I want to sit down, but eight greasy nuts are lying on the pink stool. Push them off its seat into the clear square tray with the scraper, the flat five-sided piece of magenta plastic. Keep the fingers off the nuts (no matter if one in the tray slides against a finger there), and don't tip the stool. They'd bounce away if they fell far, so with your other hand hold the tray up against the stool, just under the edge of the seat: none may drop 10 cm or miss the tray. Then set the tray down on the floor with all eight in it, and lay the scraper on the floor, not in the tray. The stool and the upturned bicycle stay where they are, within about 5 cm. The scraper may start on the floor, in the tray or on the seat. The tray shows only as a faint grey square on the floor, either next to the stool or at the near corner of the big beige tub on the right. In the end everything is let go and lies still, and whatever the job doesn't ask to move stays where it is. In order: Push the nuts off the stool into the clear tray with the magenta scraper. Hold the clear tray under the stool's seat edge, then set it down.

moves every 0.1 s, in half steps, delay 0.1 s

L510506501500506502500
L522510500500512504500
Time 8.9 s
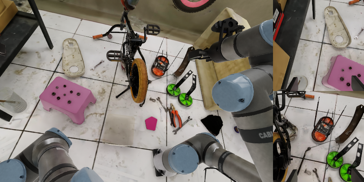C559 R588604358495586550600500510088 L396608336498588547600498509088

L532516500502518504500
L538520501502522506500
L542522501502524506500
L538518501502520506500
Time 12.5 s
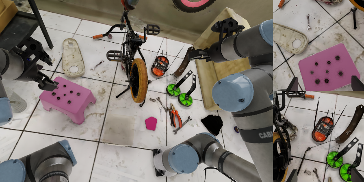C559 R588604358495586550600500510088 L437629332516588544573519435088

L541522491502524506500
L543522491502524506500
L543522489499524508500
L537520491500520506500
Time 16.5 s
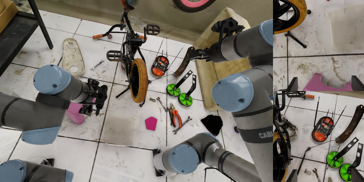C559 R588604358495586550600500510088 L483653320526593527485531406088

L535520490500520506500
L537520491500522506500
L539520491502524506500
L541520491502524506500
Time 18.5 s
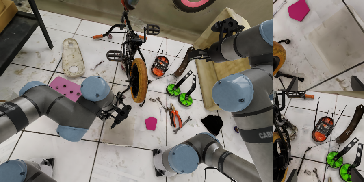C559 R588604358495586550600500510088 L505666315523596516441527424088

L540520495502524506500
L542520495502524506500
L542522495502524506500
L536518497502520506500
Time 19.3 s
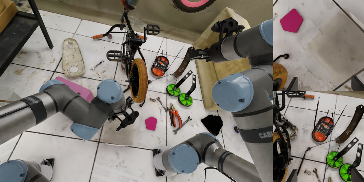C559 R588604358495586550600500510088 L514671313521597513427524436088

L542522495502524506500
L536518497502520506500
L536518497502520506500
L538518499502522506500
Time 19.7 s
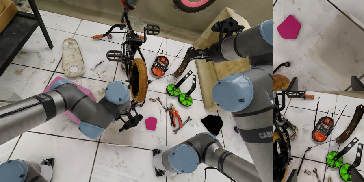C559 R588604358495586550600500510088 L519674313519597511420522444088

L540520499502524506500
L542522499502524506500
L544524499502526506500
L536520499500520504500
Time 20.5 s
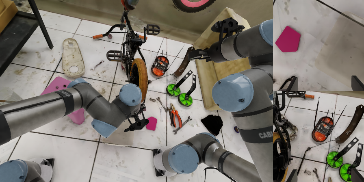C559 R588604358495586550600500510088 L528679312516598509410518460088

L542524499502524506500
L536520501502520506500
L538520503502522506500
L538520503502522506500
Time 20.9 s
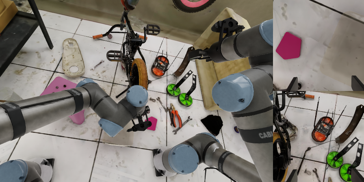C559 R588604358495586550600500510088 L533682312514599508407516468088

L540522503502524506500
L542524503502524506500
L542524503502524506500
L536520503500520506500
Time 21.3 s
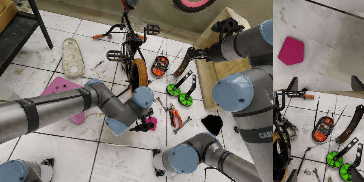C559 R588604358495586550600500510088 L537684312513599507404514477088

L536520503500520506500
L538520505500522506500
L540522505502524506500
L542524507502524506500
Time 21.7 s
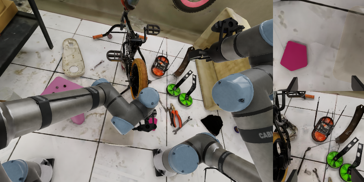C559 R588604358495586550600500510088 L542687313511599506402511486088

L542524507501524508500
L536520505502520506500
L536520507502520506500
L536520507500522506500
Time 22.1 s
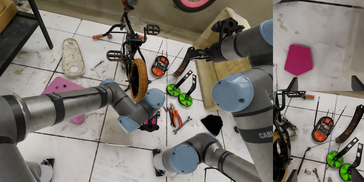C559 R588604358495586550600500510088 L546689313509599506400509496088

L535522509500522506500
L535522511500522506500
L535520511502520506500
L531520508502520506500
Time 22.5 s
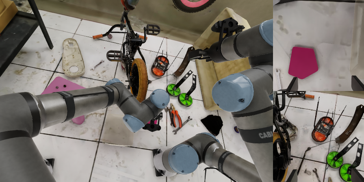C559 R588604358495586550600500510088 L550692314507600505400506505088

L528516508502516504500
L526514508500516504500
L524514508500514504500
L522512508500512504500
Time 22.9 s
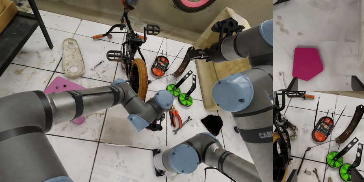C559 R588604358495586550600500510088 L554694315505600505401504512088

L520512507500512504500
L518510507500510504500
L516510507500510502500
L516508507502510502500
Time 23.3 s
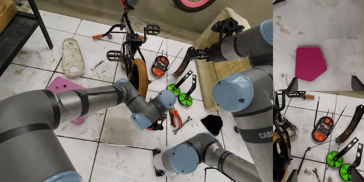C559 R588604358495586550600500510088 L556695316504600505401503517088

L514508505502508502500
L512508505502508502500
L512506505500506502500
L510506505500506502500
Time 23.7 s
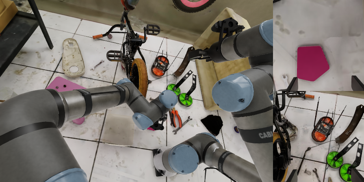C559 R588604358495586550600500510088 L558696317503600505402502520088

L510506505
L510504503500506502500
L508504503
L508504503
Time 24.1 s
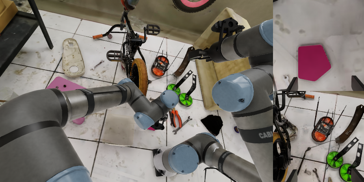C559 R588604358495586550600500510088 L559697317502600505402501522088

L508504503500504500500
L508504503500504500500
L508504503500506502500
L508504505
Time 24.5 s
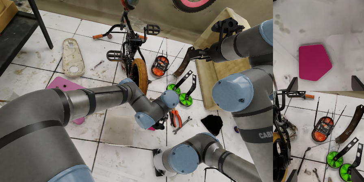C559 R588604358495586550600500510088 L559697318502600505403501524088

L508504505
L508506505500504502500
L506504502
L506504500
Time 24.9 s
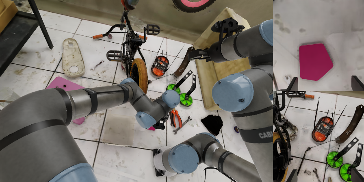C559 R588604358495586550600500510088 L560698318501600505403500526088

L504502500
hold
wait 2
L510532501
L522594502
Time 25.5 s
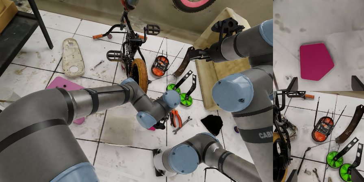C559 R588604358495586550600500510088 L561698318501600505403500526088

L528624500
L524608500
L516578499
L506546498
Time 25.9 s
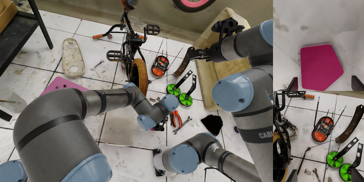C559 R588604358495586550600500510088 L564709318501600505404500526088

L502524498
L500512498
L498506498
L498504498
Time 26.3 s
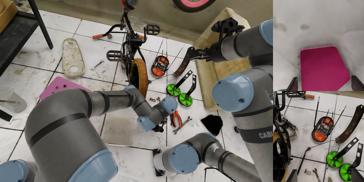C559 R588604358495586550600500510088 L564713318501600505404500526088

hold
hold
hold
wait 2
L500498502500500500460
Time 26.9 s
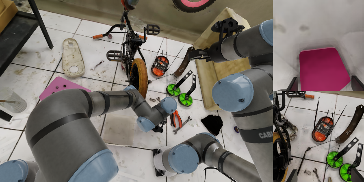C559 R588604358495586550600500510088 L564714318501600505404500526088

L500498502500500500460
L500498502500500500460
hold
L500498500500500500460
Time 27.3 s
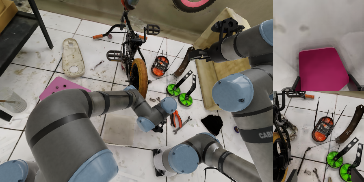C559 R588604358495586550600500510088 L564714318501600505404500526077

L500498502500500500460
L502498502500500500460
hold
hold
hold
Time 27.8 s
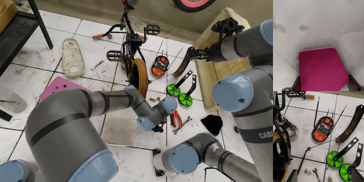C559 R588604358495586550600500510088 L564714318501600505404500526077

hold
L500466498
L498432498
L473404484
L446388472
L423382458
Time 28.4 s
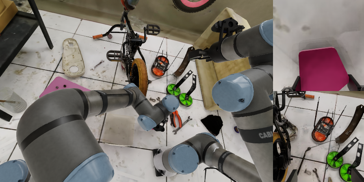C559 R588604358495586550600500510088 L563707318501600505404500526077

L403384449
L394384444
L390384442
L388386440
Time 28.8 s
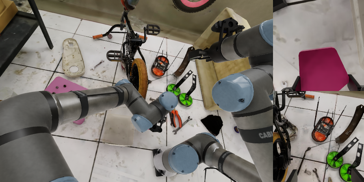C559 R588604358495586550600500510088 L553693313501600505404500526077

L388386440
L388386440
L388386440
L415414454
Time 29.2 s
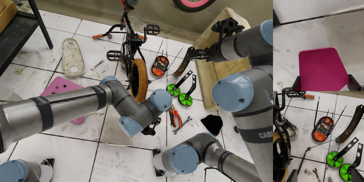C559 R588604358495586550600500510088 L540678306501600505404500526077

L440444468
L465470480
L483488489
L490496493
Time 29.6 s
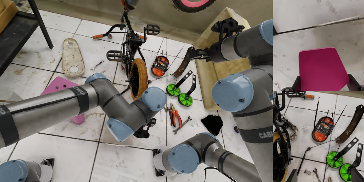C559 R588604358495586550600500510088 L532670302501600505404500526077

L494500496
L496502496
hold
hold
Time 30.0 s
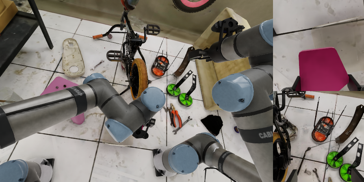C559 R588604358495586550600500510088 L531669301501600505404500526077

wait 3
L495500514502496500490
L473502544504488500490
L437504592510472501490
L388506644514456501490
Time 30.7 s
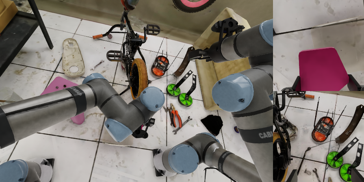C559 R588604358495586550600500510088 L530669303501600505403500525077

L332506691520438503490
L355506658516446503490
L309506677520436505490
L262506684522424508490
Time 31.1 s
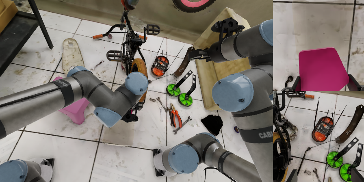C559 R588604358495586550600500510088 L514670322498599512400498504077

L299504646518438505490
L251504649522426508490
L310504603516444507490
L258504605517432509490
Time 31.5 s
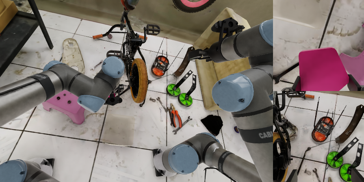C559 R588604358495586550600500510088 L489671341492598518403496475077

L213502596521420514490
L260502571517434511490
L227500557519426513490
L299500532513446509490
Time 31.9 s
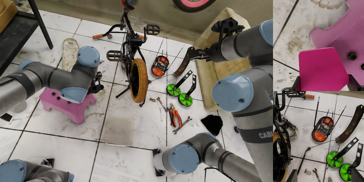C559 R588604358495586550600500510088 L459672353481596522415495448077

L272498518513438511490
L261498501513434513490
L254498489513432515490
L273498478513438515490
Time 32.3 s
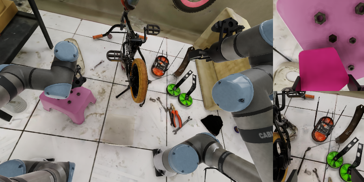C559 R588604358495586550600500510088 L432672356472594521431495428077

L323498476511450511490
L383498480507468509490
L431498485504480504490
L465498491502490502490
